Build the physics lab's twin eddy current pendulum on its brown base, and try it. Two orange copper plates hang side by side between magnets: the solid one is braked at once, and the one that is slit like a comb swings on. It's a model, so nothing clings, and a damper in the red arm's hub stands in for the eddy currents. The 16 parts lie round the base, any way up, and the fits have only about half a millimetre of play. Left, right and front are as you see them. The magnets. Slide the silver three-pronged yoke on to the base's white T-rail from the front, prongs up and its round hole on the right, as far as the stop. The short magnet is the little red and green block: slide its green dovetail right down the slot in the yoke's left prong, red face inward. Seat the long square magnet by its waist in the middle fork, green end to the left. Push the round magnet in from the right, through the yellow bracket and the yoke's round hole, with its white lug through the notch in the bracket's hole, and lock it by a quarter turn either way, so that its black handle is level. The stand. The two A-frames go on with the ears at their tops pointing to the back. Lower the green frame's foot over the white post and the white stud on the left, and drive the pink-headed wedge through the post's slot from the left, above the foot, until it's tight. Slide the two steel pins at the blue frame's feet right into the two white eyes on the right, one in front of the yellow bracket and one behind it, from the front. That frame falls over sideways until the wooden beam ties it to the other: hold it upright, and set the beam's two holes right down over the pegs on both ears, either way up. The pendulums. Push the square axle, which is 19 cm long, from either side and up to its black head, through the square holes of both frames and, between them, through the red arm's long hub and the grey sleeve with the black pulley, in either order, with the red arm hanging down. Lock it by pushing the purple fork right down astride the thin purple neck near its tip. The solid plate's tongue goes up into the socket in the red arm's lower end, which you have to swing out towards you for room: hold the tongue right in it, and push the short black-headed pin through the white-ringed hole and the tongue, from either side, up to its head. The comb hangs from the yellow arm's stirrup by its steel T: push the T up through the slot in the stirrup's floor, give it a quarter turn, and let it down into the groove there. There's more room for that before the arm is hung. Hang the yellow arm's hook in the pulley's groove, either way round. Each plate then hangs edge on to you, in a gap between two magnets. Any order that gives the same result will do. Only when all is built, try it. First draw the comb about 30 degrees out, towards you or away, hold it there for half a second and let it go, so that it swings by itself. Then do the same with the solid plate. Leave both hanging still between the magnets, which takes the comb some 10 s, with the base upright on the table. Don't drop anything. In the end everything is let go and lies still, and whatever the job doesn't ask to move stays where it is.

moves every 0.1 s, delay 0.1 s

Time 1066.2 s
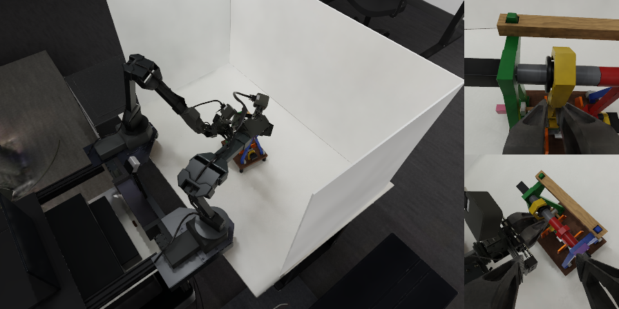C554 R515738454484576563594530487054 L511770478574552543550499414007

L502496502
L502496503
L502496502
L501497501
L501497501
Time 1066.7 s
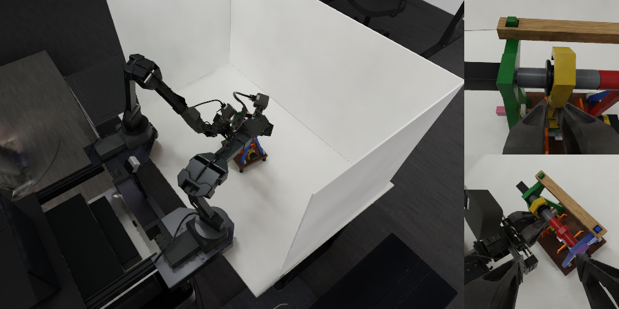C554 R515738454484576563594530487054 L511769479574552543550500414007

L500497500
hold
hold
hold
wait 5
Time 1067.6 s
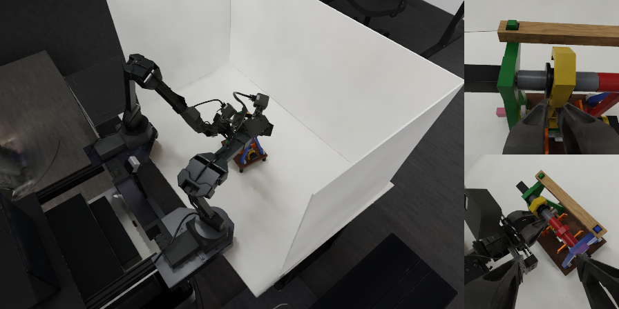C554 R515738454484576563594530487054 L511769479574551543550499414007

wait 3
L500503500
L500505501
L500507500
L499510501
L499512501
L499514502
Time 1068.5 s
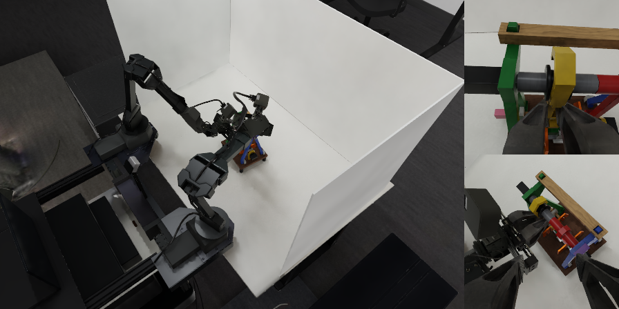C554 R515738454484576563594530487054 L512769478575550543550498414007

L498512502
L498510501
L497509502
L497508502
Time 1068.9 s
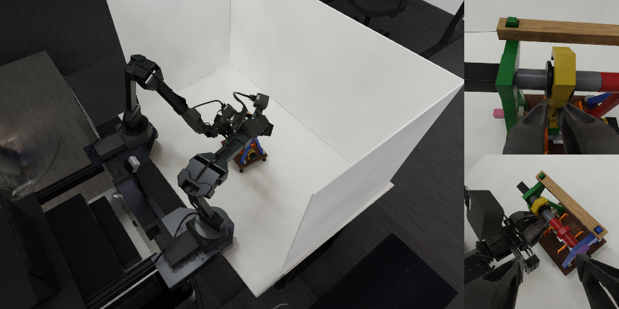C554 R515738454484576563594530487054 L512770478575550543550498414007

L497508502
L497508502
L498507502
L498505502
L499503501
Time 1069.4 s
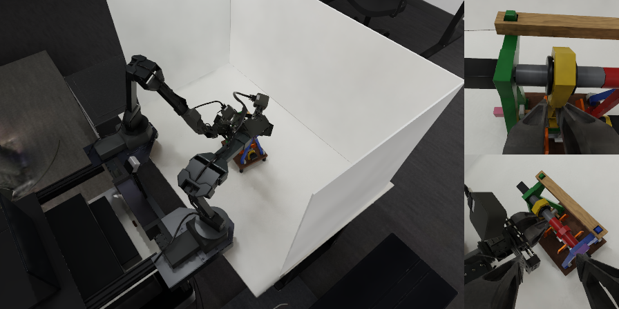C554 R515738454484576563594530487054 L512771479575551543550499414007

L499502501
hold
hold
hold
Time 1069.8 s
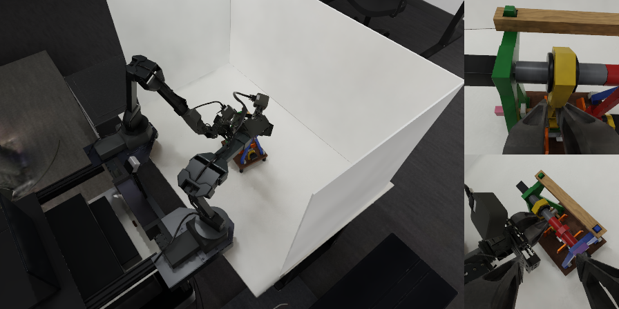C554 R515738454484576563594530487054 L512772479574551543550499414007

hold
L500501499
L500502499
L500502499
L500502499
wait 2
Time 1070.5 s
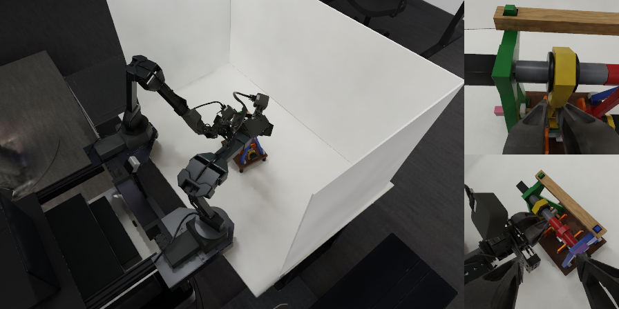C554 R515738454484576563594530487054 L512772479574551543550499414007

L499502499
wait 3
L499501500500500501514
L499501500500500501510
L500501500500500501507
L501498499
L502497500
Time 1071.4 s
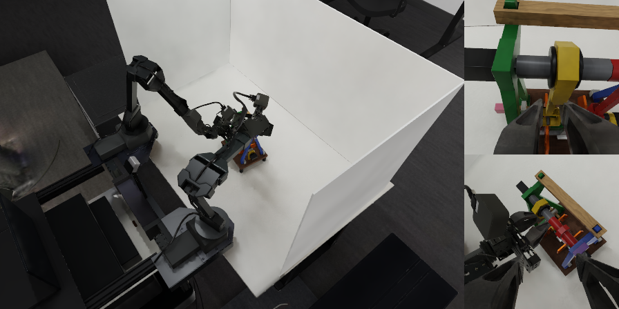C554 R515738454484576563594530487054 L511773479574552543551499414016

L502497499
L497494496
L491491494
L488488492
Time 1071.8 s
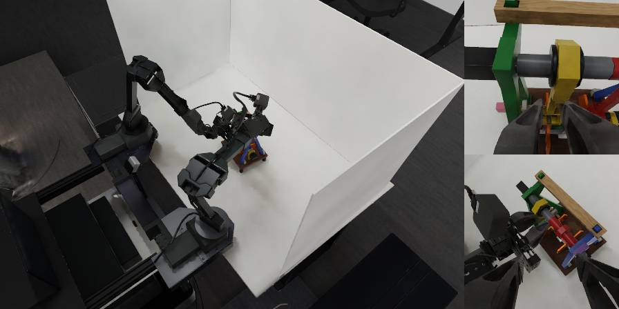C554 R515738454484576563594530487054 L510773479573553544551500414016

L488487492
L489489493
L491491495
L492492496
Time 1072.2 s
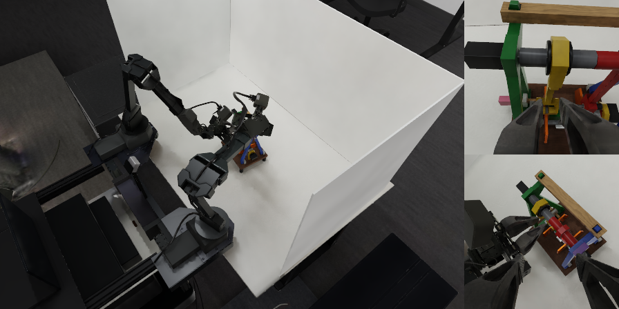C554 R515738454484576563594530487054 L507770476573552543551500414016

L493492497
L493492496
L493492496
L495494497
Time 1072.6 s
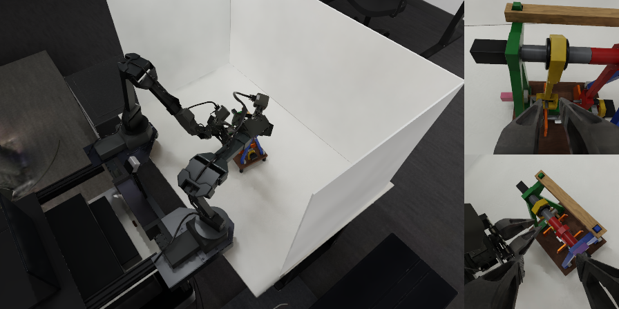C554 R515738454484576563594530487054 L505769475573552543551500414016

L497496499
L499497500
L499497500
L500496500
L499496500
L499498500
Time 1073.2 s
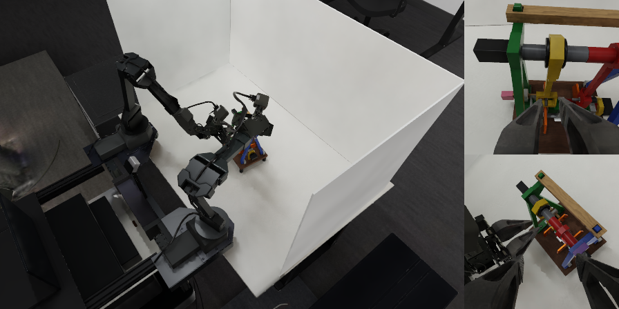C554 R515738454484576563594530487054 L504768475574552543551500414016

hold
hold
hold
hold
L491496504500506503484
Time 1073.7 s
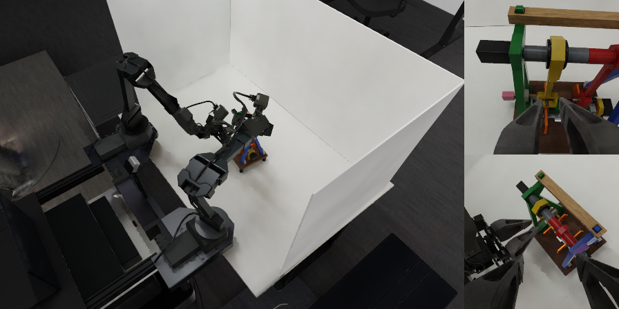C554 R515738454484576563594530487054 L504767475574552543551500414016

L481492509500512506484
L472489515500522509494
L469489519500528510500
L476497520502532512500
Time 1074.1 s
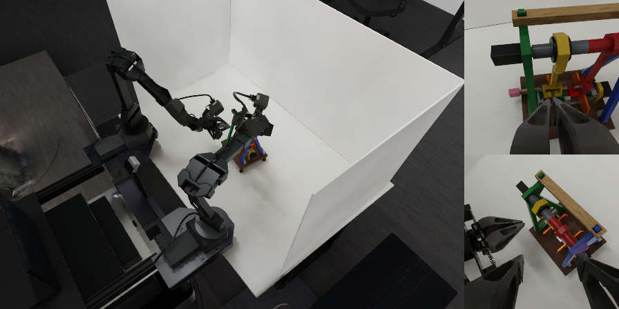C554 R515738454484576563594530487054 L497764477577557529533504406000

L483504519503534512500
L493518520503535513500
L500527521502535514500
L509532523500535511500
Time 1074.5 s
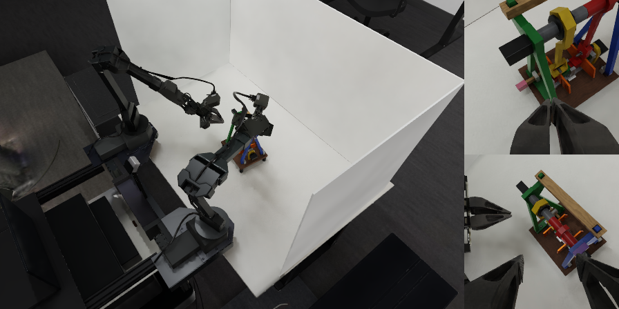C554 R515738454484576563594530487054 L491766484572569500489512401000

L516532525498536508500
L521533528495536505500
L523533531494537502500
L523536533490535499500
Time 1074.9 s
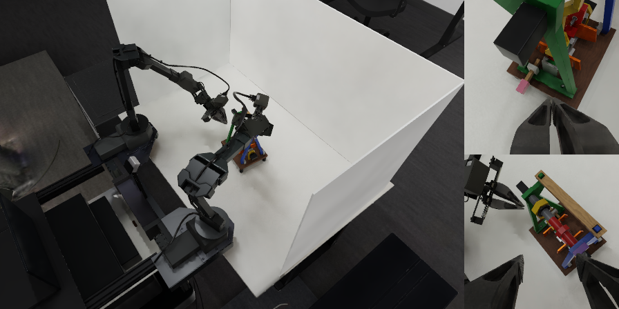C554 R515738454484576563594530487054 L496778492558576470445510417000

L522538535488533498500
L515535530487526498500
L510530525487520497500
L506518514491511498500
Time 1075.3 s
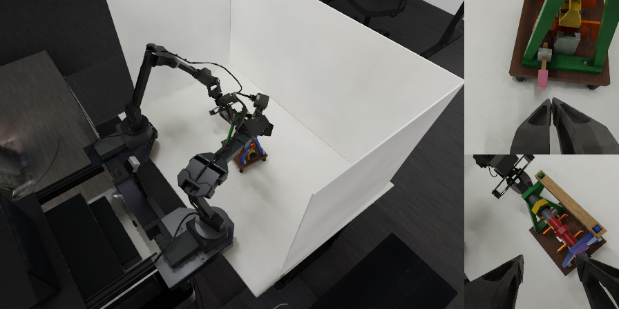C554 R515738454484576563594530487054 L501792502541570442417502444000

L504507508495504499500
L504500502
L503498502
L503497502
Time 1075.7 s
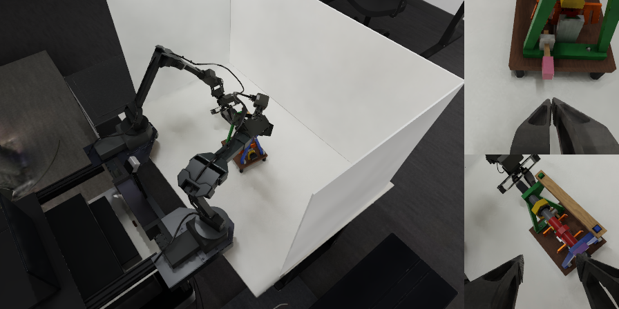C554 R515738454484576563594530487054 L502795504537567436414500450000

L503497502
L502498502
L502499502
hold
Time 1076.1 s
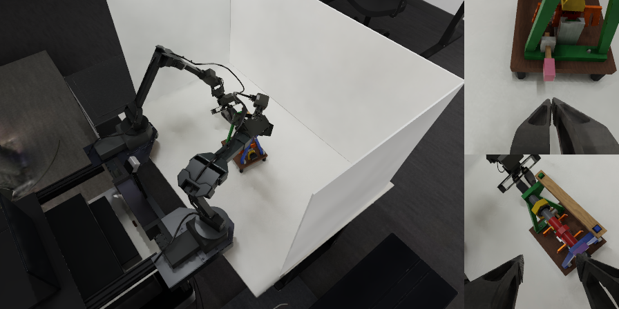C554 R515738454484576563594530487054 L502795504538566435414500449000

hold
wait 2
L504500491
L509500482499501500500
L509500482
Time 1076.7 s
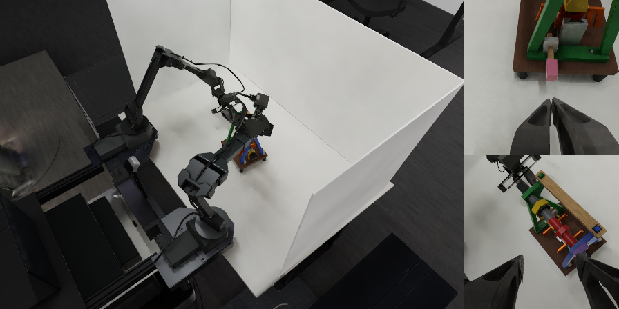C554 R515738454484576563594530487054 L503795504539565435414500449000

L506501484
L504500490
L503501494
L502500494
